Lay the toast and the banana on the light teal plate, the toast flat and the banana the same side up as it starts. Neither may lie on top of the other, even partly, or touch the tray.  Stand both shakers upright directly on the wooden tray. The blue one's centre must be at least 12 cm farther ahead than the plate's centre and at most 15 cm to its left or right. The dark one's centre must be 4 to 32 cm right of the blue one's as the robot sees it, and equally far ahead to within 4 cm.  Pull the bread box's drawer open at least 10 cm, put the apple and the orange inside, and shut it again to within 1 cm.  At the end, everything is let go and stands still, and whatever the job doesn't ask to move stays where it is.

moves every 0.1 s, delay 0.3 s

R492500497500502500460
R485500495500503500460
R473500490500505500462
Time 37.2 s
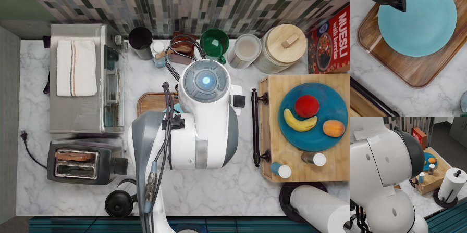C587 R512690263503600496564495424088e510606145

R468499487501507500473
R468499486501507500483
R469499488501507501494
R469500488500507501500
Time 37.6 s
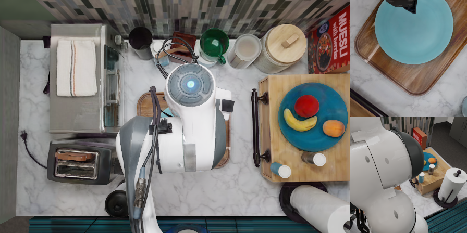C587 R504690260503600496560495420060e509606144

R467501488501507500500
R478500492501504500500
R479500492501504500500
R476500490500507501500
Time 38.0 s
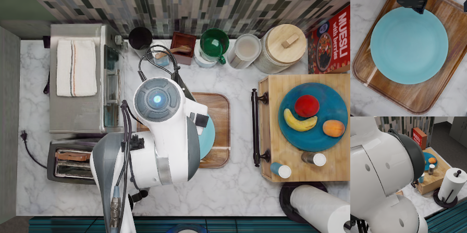C587 R490690255502600496551496414048e507605139

R464500486500507500500
R477499491501504500500
R481499493501505500500
R476501491501507501500
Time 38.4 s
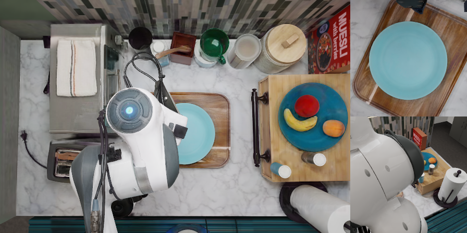C587 R479690251501600497544496410049e506605137

R464500486501507500500
R478499491501504500500
R482499493500504500500
R476500492500507501500
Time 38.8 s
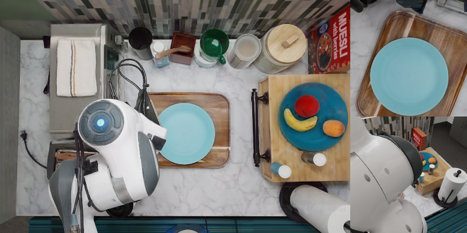C587 R469690247501600497536497407049e505604135

R463500487500507500500
R477500492501504500500
R481500494501505500500
R475500492501507500500
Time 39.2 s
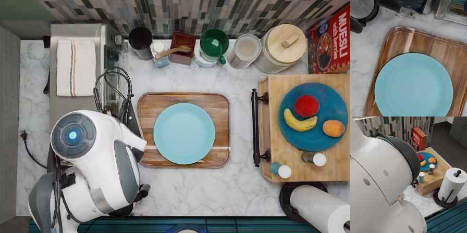C587 R458690243501600498528497404049e504604134

R463500486500507500500
R477499492500504500500
R482499496500504501500
R475500492500506501500
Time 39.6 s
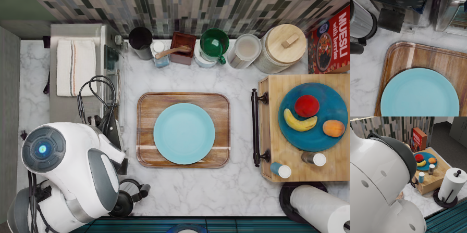C587 R447690239501600498520498402049e503604133

R463500487501507500500
R477500492501505499500
R481499495500505500500
R475499493500506500500
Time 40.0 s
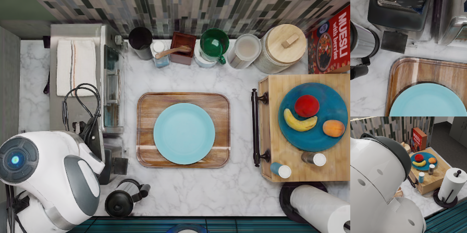C587 R436690235500600499512499401049e501605134

R466500488500506500500
R478500491501504499500
R486499496500504500500
R485499497500504500500
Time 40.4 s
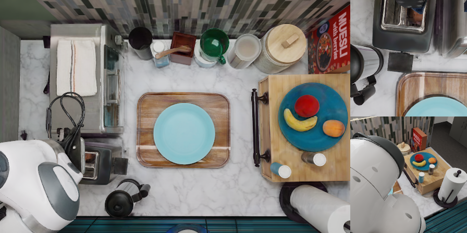C587 R425690231500600499504499400049e499605136

R481500494500503500500
R487500495500503499500
R491499498
R492499498500502500500
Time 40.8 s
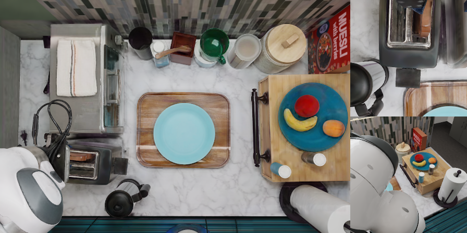C587 R418690228500600499498499400049e498605138

R492499498
R493499498501501500500
R493499498
R493500498501502500500
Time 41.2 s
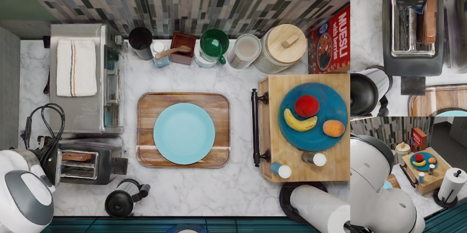C587 R414690227500600499495499400049e496606139

R495500499
R498500501
hold
hold
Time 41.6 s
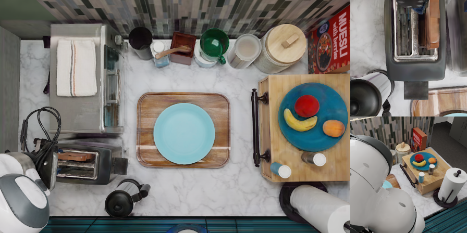C587 R412690226500600500493500400049e496606139

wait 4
R499507499
R499515499
R499528499
R500533500
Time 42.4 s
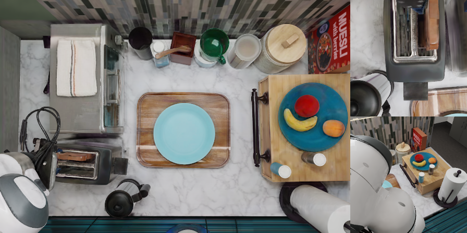C587 R411690226500600500493500400049e496606140

R500532499
R500516499
R500512499
R501513500
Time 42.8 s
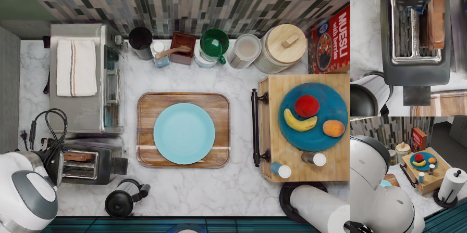C587 R411702226500600500493500400049e495606141

R501518500
R500515500
R500509499
R500508499
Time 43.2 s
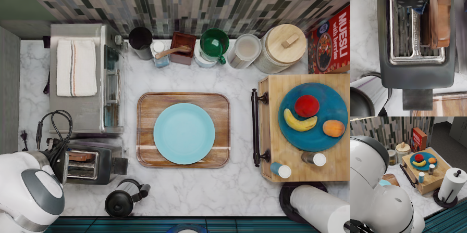C587 R411708225500600500493500400049e495607142

R500508500
R500508500
R500507500
R500507500
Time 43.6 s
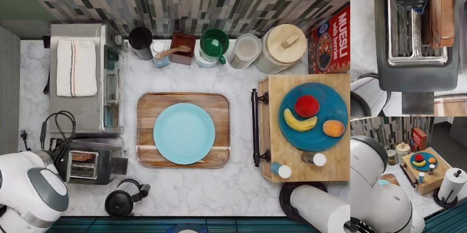C587 R411712225500600500493500400049e494607143

R500505500
hold
hold
hold
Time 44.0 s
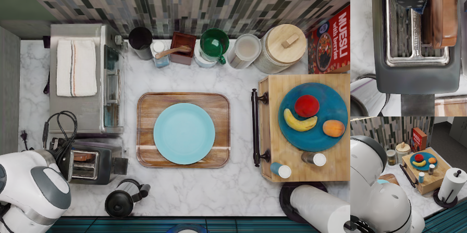C587 R411715225500600500493500400049e494607144

R501499500500501500460
R501499500500501500460
R501500500500500500460
R501500499499500500464
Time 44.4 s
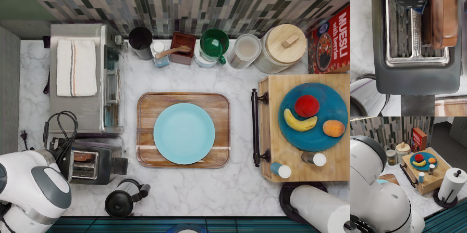C587 R411715226500600500492500400048e494607145

R501500500500500500474
R500500500500500500482
R500500500500500500482
R500500500500500500482
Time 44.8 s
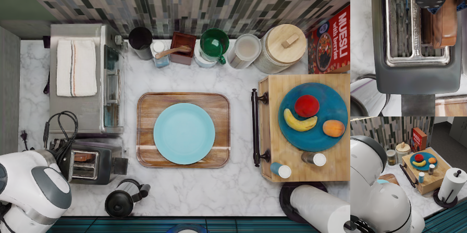C587 R411715225500600500492500400018e494607144

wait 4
R500493500
R500486500
R500470499
R500460499
R500473499
R500493499
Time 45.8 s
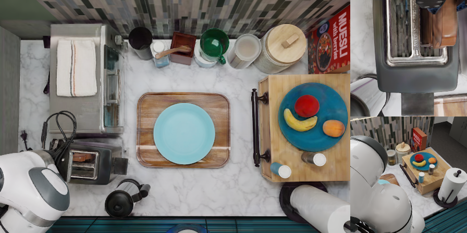C587 R411711226500600501492501400017e495607143

R500507501
R499502502
R501498501
hold
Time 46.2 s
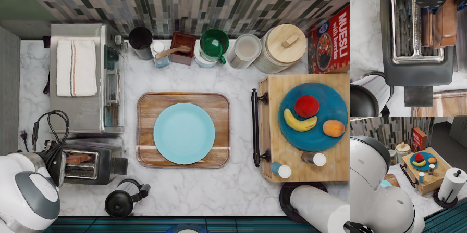C587 R411703225500600500492500400017e495606141

hold
hold
hold
R508500500500497500490
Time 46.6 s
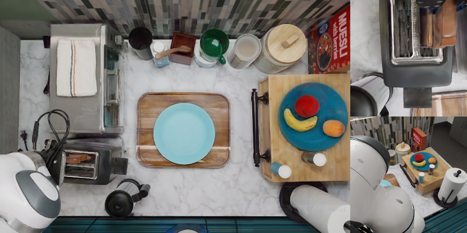C587 R411703225500600500492500400017e496606141

R516500501501493500490
R528501501502489500490
R532502501503487501490
R527503500502490501490
R526503501503489501490
R529504502503486501490
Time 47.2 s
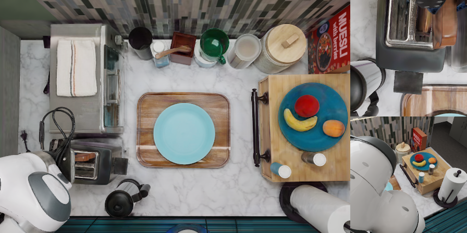C587 R419703226501600502505502400017e498605136

R528504502503489502490
R527505501503490502490
R527506501504487502490
R525506501504489502490
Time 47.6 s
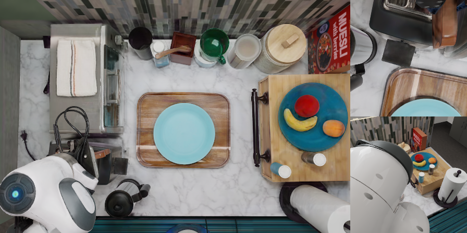C587 R432704227499600506523506403017e502604127

R526506502504489503490
R526508502505487503490
R524508502504490503490
R524508501504489503490
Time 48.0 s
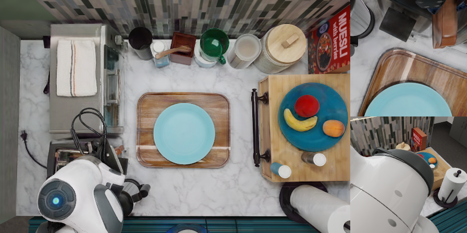C587 R443706228496599511539512409017e506604119

R524509502505486504490
R524508503504490504490
R522510501505490504490
R521510502505487505490
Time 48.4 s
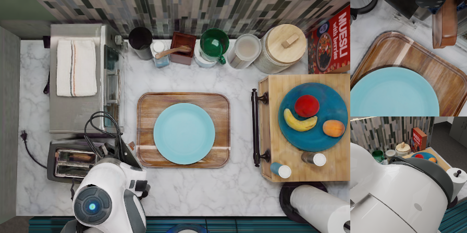C587 R454709229490598516554519418017e510605113

R522510502504491505490
R522511502504490505490
R519511503506487506490
R520512502504491506490
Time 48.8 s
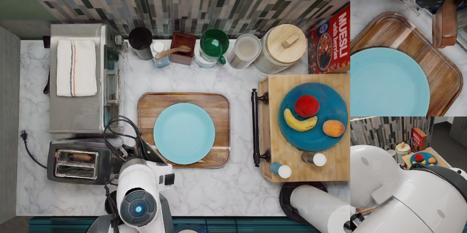C587 R466714230482596520566527430017e515606109

R520513502504491506490
R517512503505487507490
R519512504504491506490
R520514504504491507490
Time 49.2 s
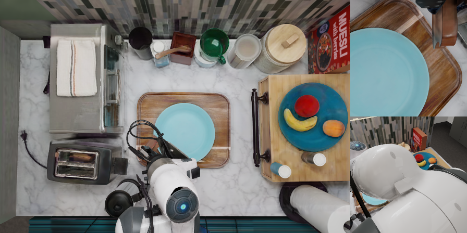C587 R475719231472593522573536442017e520607109

R516515505505487508490
R519515505503492507490
R518515505502492506490
R513515505503488508490
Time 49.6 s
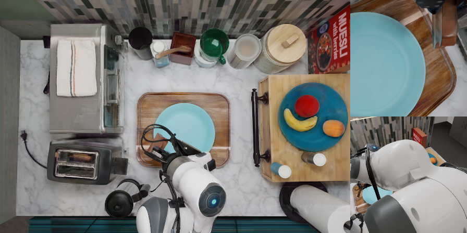C587 R482724232460589522578546458017e526607112

R518516505502492507490
R518516505502493506490
R511518504503490507490
R520530505502490508490
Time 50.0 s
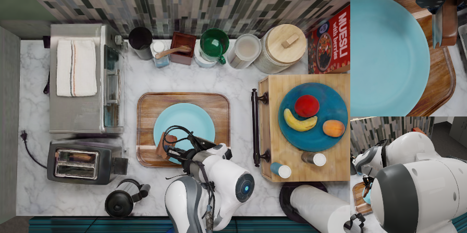C587 R491731233448583519578556471017e530607122

R519528507502492507490
R505515506501495503490
R504516505501498501490
R503514502500498502490
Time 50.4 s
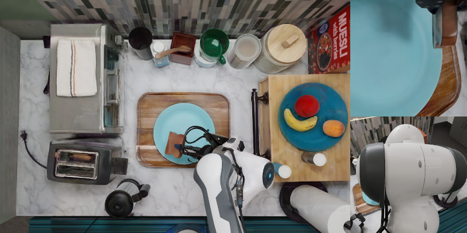C587 R498740233437577514575564483017e526606136

R506518502500498502490
R502512503
R499507503
R501506501
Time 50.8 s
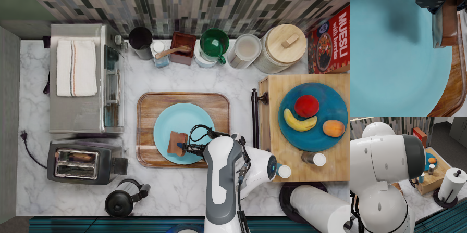C587 R500748234435575512574566486017e511607151

R501509501
R499510501
R499508503
R501506502
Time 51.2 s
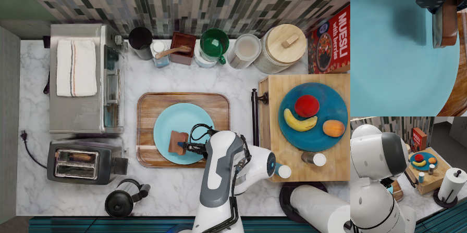C587 R501751234434575511573567487017e504610158

R501507501
R500505502
R499503502
hold
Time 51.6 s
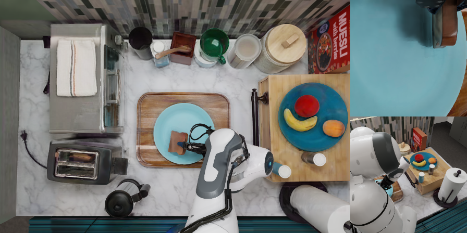C587 R501755235434575511574566487017e501612162

hold
hold
R500500501500500501540
R500500501500500501540
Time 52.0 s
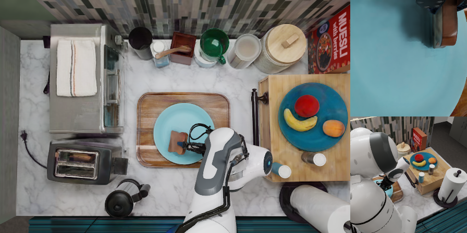C587 R500756235435575511574566487017e500613163

R501500501500500500540
R500500500500500500540
R500500500500500500540
R500500500500500500540
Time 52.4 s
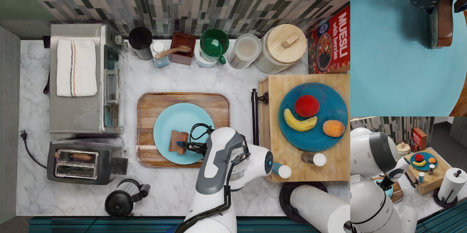C587 R500755235434574511573567487031e500613164

R500500500500500500533
R500500500500500500524
R500500500500500500514
hold
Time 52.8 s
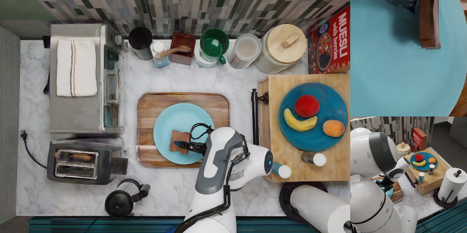C587 R500756235434574511573567487069e500613164

hold
hold
hold
hold
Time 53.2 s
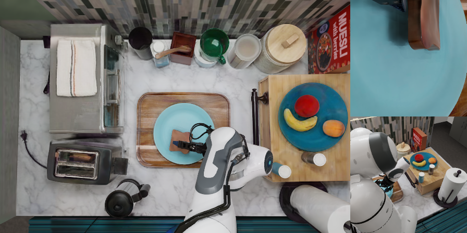C587 R500756235434574511573567487088e500613164

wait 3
R506502499
R512505498
R519505496500501499500
R520503496
R519488497499505495500
R519476497498508491500
R516467497498510490500
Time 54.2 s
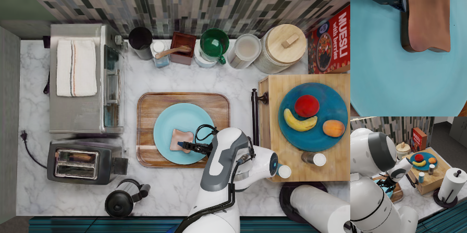C587 R506757234435575512574566486088e502613163

R515474493497510492500
R514484496499507495500
R516485500498508493500
R521486501495512490500
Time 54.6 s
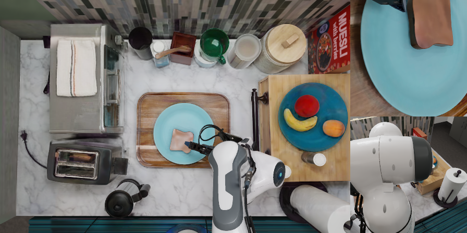C587 R514748234446582517578557475088e517607145

R526483504496514489500
R528484502498515492500
R531492502497516492500
R528495506496516491500
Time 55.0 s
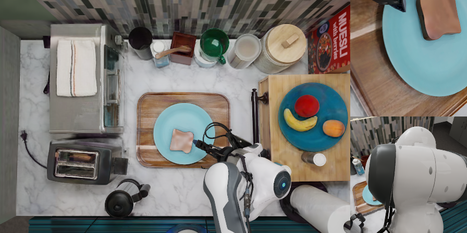C587 R522741235458588522579547460088e530607129

R529498508496516492500
R532499508495516493500
R531499509495516493500
R530498509495516493500
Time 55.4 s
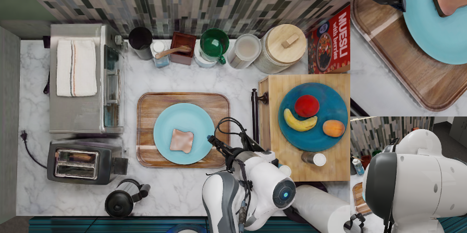C587 R534737237474593527571537440088e527606123

R531499509495516493500
R532499508495516494500
R531499508494517494500
R530498508493517495500
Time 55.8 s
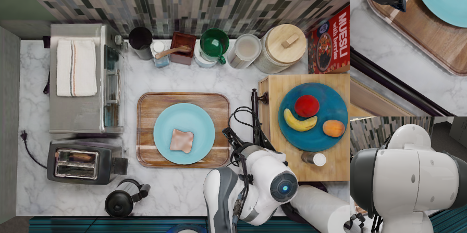C587 R547736241490596525557526422088e523605129

R531497509493516495500
R532498509493516495500
R529499507493515496500
R524499506494513497500
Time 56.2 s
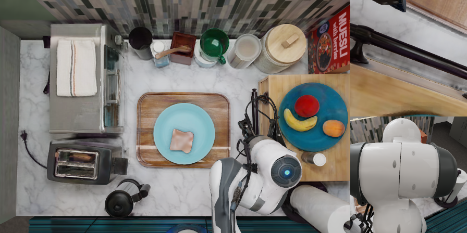C587 R560735245503598518537516409088e520605137

R519498506496510498500
R510499503497505498500
R509500501497504499500
R510500501497506499500
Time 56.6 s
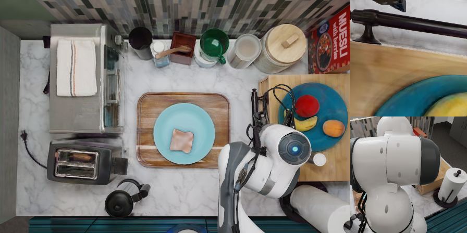C587 R571734248510599509517507402088e519607147

R511500503497505499500
R508500503498504499500
R507500502498504500500
R507500501498504500500
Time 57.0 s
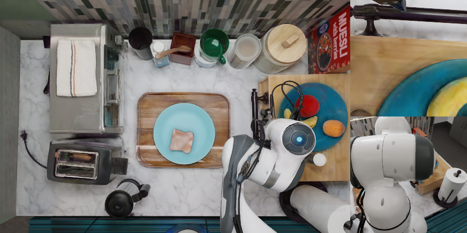C587 R575734249513599505510503401088e518608151

R508500502498504499500
R506500502498503499500
R503500500
hold
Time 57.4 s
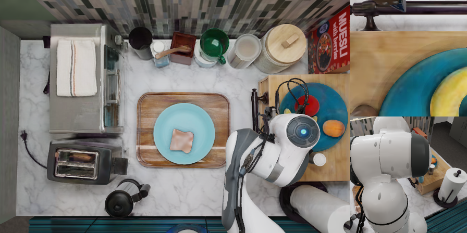C587 R578733250513599502504501400088e518609154

hold
hold
hold
hold
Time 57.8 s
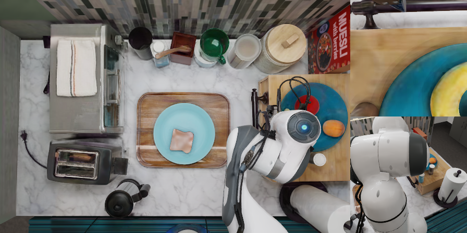C587 R579733250514599500502500400088e518610156

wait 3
R502508500
R503516500
R504529501
R504535501
R504535501
R503534502
R502533502
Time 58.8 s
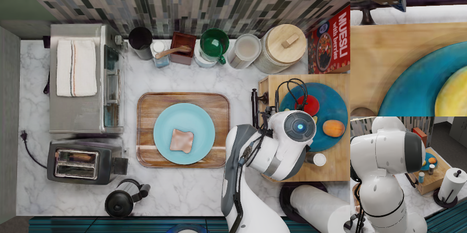C587 R580742250514599499502499400088e518612161

R501523502
R497512502
R492503501
R480502499
